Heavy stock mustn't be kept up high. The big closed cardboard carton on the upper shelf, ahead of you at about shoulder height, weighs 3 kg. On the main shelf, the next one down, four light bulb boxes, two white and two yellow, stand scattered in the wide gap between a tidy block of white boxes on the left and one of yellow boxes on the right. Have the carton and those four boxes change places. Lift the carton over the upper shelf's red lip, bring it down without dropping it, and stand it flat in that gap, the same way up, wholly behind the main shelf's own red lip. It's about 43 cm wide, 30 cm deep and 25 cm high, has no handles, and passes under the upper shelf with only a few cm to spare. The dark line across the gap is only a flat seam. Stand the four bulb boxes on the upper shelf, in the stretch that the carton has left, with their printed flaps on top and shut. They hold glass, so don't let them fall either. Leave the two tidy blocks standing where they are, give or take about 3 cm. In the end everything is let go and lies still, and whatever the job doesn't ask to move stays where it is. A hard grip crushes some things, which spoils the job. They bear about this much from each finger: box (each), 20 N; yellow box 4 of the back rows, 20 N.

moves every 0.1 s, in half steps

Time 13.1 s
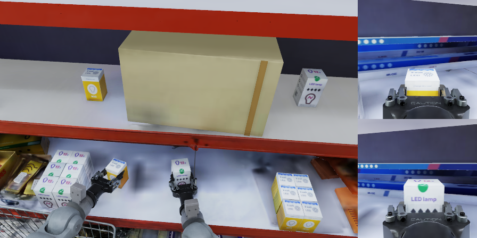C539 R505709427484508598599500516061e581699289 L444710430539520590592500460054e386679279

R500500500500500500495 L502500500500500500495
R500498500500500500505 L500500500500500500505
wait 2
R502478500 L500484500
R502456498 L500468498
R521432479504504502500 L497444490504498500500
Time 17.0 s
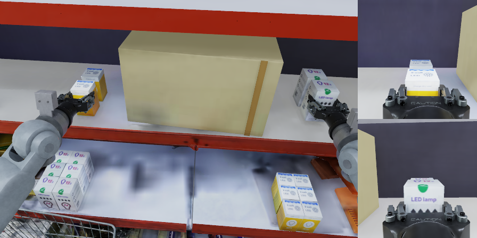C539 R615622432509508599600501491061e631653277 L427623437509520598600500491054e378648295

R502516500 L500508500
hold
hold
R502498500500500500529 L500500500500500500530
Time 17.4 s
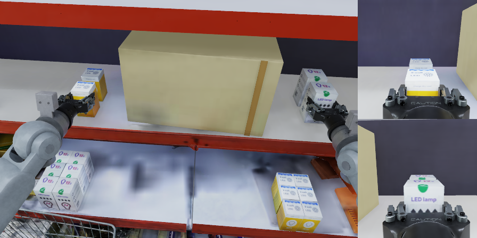C539 R615623432509509599600500491064e631653277 L427624437509520598600500491057e378647294

R502498500500500500529 L500498500500500500530
R499494482500500500522 L497492480500500500522e481474479
R498488464500500500507e522468463 L496488462500500500506e470464466
R495476444e529452444 L493474442
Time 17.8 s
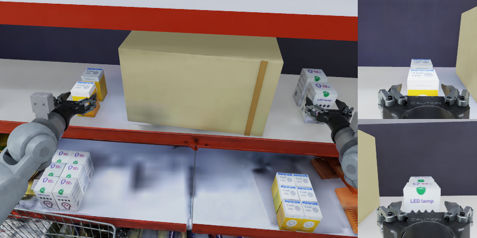C539 R615621427509508599600501491089e634649272 L426622432509520598600499491083e374643289

R492472432 L498468430
R487448445502488498506 L499434442512510499510
R490424459504478498506 L502410458520522497510e471468442
R486410465504472500510 L507408482524526501515e480472463
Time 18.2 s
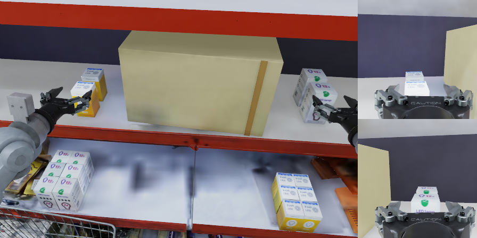C539 R612611417500507600600501500093e638639262 L428610422518513598598499482091e369639280

R476408469502466500507 L516410501526526507510
R454424463498466504505 L527442513525526517506
R437442453494470506500 L529454516527524525500
R427462454492472504500 L533474520523520523500
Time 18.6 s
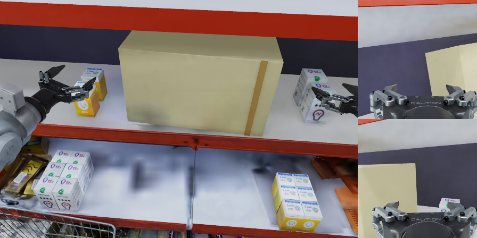C539 R600596408473510596596504527100e639634260 L435594423539495592591519463101e369636281

R432468458494474504500 L531478520519518519500
R446476469496480504500e502482498 L525484517515514515500
R457482476496484504500e502480496 L515486515511510511500
R479494487498492500500 L509494510504504506500
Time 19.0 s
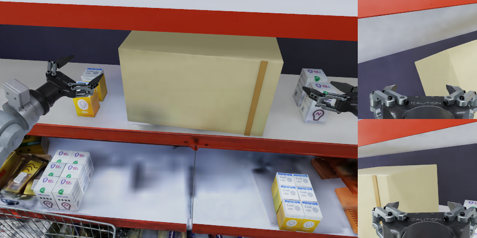C539 R590591402459512591591508540100e639632260 L440591425548491587584532457101e371636285

R496498496 L500498506
hold
hold
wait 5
R497502510505498490500 L507504510504502508500
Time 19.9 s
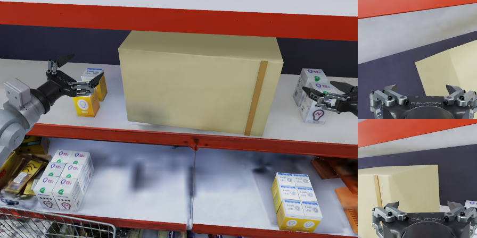C539 R589592402459512590591505541100e639632260 L440591426548490587584534457101e372636286

R493504520513496479500 L513506517511504517500
R486506533520492471500 L522508527514504527500
R484508539524492463500 L524508535516504531500
R484510543526490458500 L530508538520506535500
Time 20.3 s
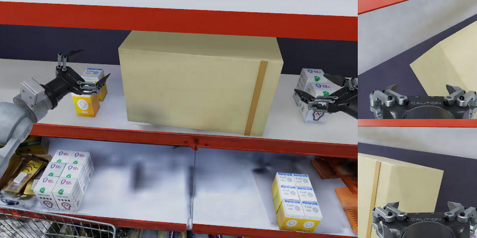C539 R587593408457508590586475544100e638635266 L445592432553491584573556460101e374635292

R482506545528490456500e490504541 L528514542520506539500
R485508547528490456500e488504543 L529512544520506541500
R482508545528490456500 L527512547520506541500
R487508547528490456500 L527514547520506541500e535492548
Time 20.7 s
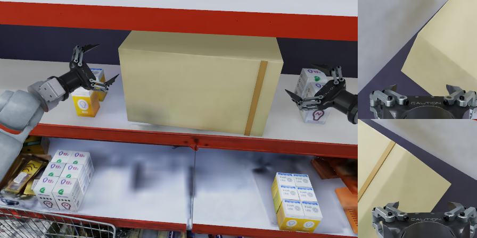C539 R583595417452505588568439540100e636637275 L452595441559496580549581468101e380631301

R485508547527490454500 L527514547520504541500e537492546
R487508549528490456500 L529508544522506539500
R485506547528490456500 L528508542522506539500
R487508549528492456500 L525514545520504539500
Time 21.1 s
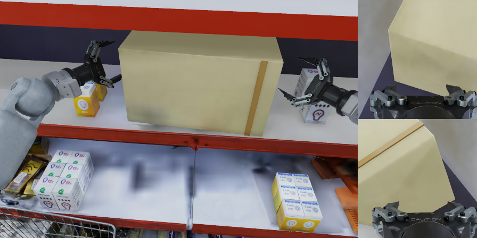C539 R580597427448504585538412528100e632637285 L459597449563501577520596482101e388628310

R485506547528490456500 L524512543518504539500
R487508547526490458500 L524508537516504529500
R488506545526492460500 L524508533511504523500
R484504543518494471500 L530510526505502512500
